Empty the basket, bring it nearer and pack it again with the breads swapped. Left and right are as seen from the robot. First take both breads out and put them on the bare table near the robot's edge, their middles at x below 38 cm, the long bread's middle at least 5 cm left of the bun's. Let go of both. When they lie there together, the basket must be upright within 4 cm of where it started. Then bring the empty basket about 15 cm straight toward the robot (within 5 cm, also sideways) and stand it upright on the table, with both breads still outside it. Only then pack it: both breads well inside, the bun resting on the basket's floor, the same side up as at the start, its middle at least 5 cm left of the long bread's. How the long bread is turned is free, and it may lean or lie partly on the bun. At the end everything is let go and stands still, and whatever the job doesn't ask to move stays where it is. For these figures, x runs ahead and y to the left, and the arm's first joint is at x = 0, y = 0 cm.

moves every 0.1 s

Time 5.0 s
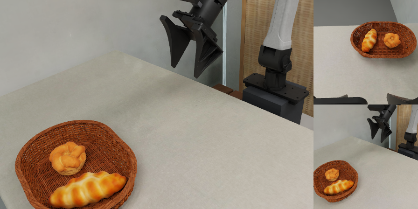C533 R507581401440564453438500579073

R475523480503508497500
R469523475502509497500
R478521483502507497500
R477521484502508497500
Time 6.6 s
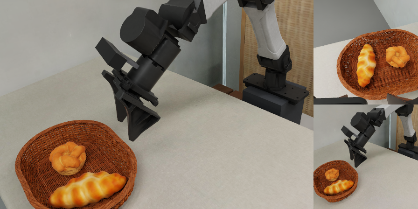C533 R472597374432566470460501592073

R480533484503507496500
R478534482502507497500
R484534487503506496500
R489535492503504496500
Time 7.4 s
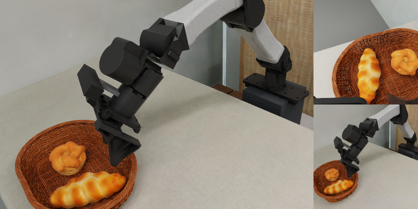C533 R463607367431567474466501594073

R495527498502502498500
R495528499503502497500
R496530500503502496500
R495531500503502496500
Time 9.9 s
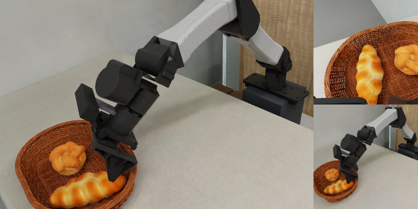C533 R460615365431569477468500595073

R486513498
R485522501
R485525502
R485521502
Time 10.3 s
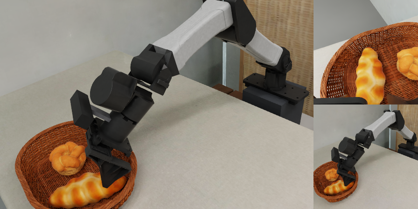C533 R457619364431568477469500595073

R487519501
R489516500
R490515499
R492513500
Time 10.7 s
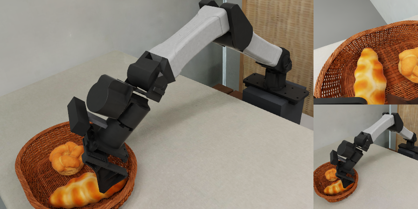C533 R455622364431568477469500595073

R492514501
R491514501
R491515500
R491517501
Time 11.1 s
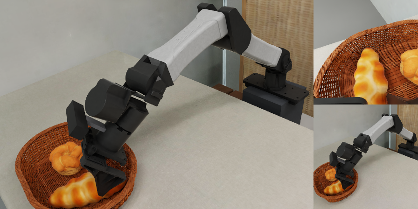C533 R454624363431568477469500595073

R492515501
R494512502
R495509502
R495509502
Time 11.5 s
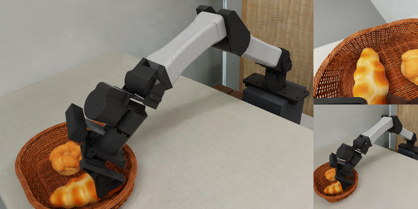C533 R453625363431568477469500595073

R495509502
R495509502
R497508502
R499506501
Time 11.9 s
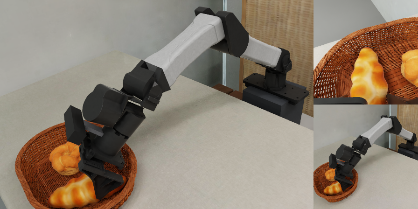C533 R452627364431569477468500595073

R500503499
hold
hold
hold
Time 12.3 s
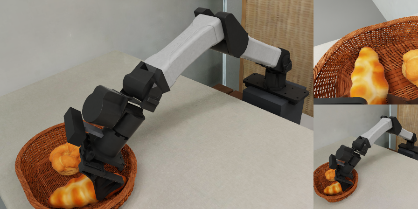C533 R452627364431569476468500595073

R500499500500500501495
R500499500500500501495
R501500501500500500490
R502502502501500500490
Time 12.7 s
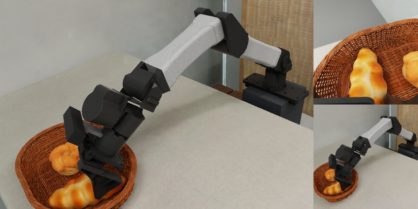C533 R451627363431568476467500595063

R502501501501500500490
R502502502501500499490
R503502502501501499495
R502502502501501499490
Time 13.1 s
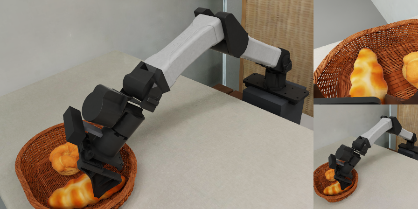C533 R451627363430568476467500594059

R502502502501501499495
R502502502501501499495
R500492500500501500495
R499483499500501500505
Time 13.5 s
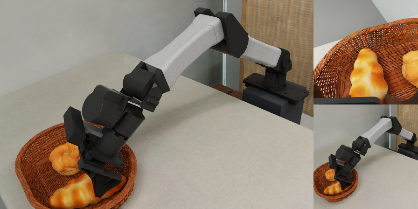C533 R452627364431569477467499595059

R501466500
R500453499
R503438501497500504500
R506426503496500506500
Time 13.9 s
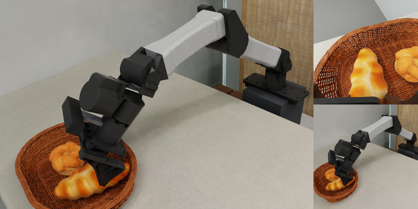C533 R455621367436574481467497594059

R516428505494498507500
R523425504492496509500
R531430507493495508500
R537449505494492506500
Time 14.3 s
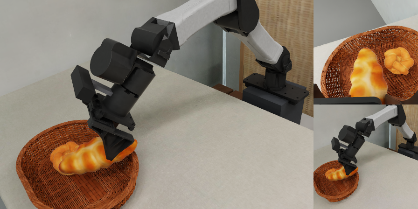C533 R462606372433571478467498594059

R543471503496490504500
R548485503497488502500
R537487500498490501500
R535482500497490502500
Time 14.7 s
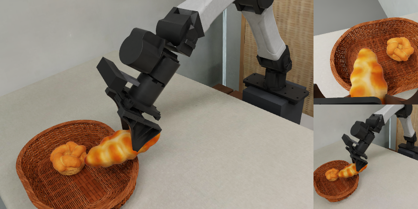C533 R475606375436571473459498591059

R536478500495490504500
R544477503496489503500
R534476499496491503500
R533478498495491504500
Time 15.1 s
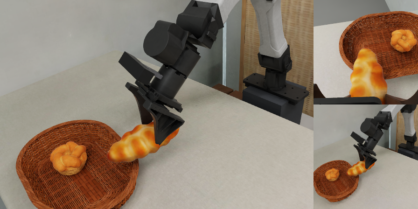C533 R486605377438571468452498588059

R536482500495490504500
R544485504496489502500
R533483500496491503500
R533481499495491503500
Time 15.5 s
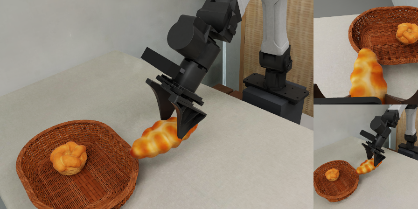C533 R498605380440571463446498584059

R536483501495490503500
R544486504496489503500
R533485500496491503500
R533485500496491503500
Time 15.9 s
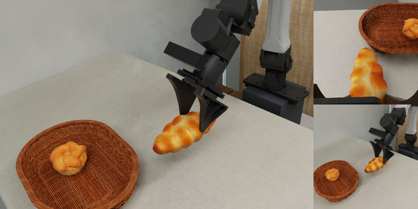C533 R509605383443571458439499579059

R536487502496491502500
R543489505496489502500
R532487501495491502500
R533488502496491502500
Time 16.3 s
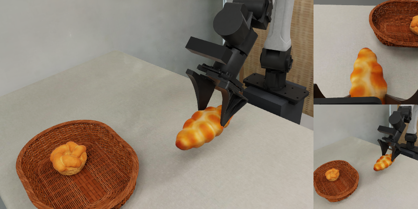C533 R521604385447570453433499574059

R537491503496491502500
R544492505497490502500
R532491504497493501500
R531493505497494501500
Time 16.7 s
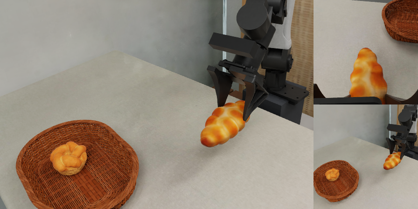C533 R532604387451570447426499567059

R534497508497494501500
R542500510497492501500
R530497507497495501500
R525504507497497501500
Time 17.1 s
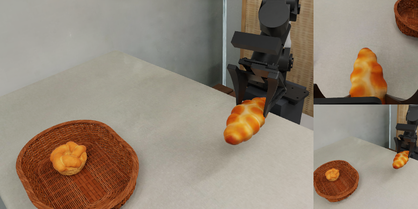C533 R544606390456570443420499561059

R524514509497497501500
R529522511497496500500
R519512506496498500500
R511514504496500501500
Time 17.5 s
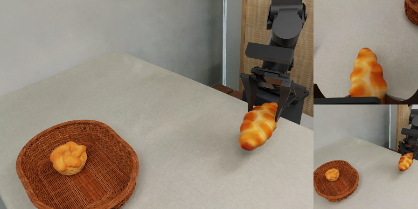C533 R552614394459570442418499557059

R504517502495501501500
R505523505497501501500
R504521505
R503513502
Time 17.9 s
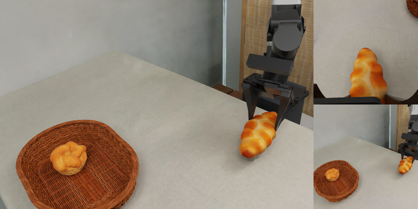C533 R553622396458569441418499557059

R503510500
R503509499
R502508499
R502508499
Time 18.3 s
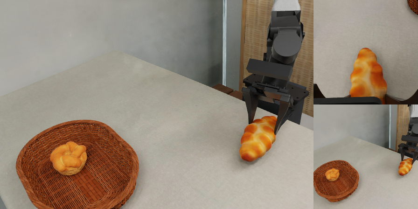C533 R553625396457568440418499557059

R502508499
R502508499
R502508499
R502506498
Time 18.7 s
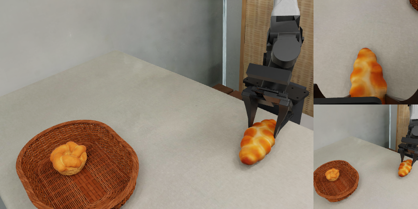C533 R553628396457568441418499557059

R502503498
R502500498
R502500498
R502500498
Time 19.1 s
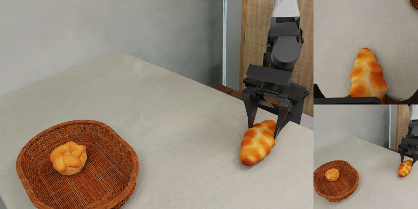C533 R553629396457568440418499557059

R502500499
hold
hold
hold
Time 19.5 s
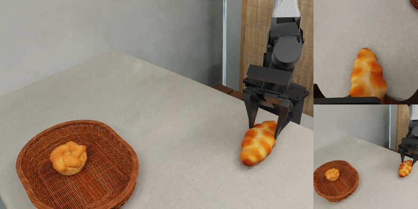C533 R553629396457568440418499558059

hold
R500499499499500500515
R500499499499500500515
R500499500500500500510
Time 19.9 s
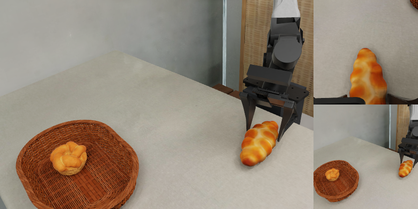C533 R553629396457568440418500558075

hold
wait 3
R504486505
R508473511
R502449505496500501500
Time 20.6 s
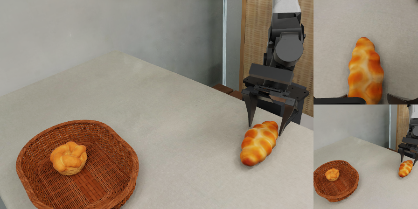C533 R557628403460573445418497557075

R492429495491501502500
R475436487489500503500
R462455488490499503500
R457475495495496503500
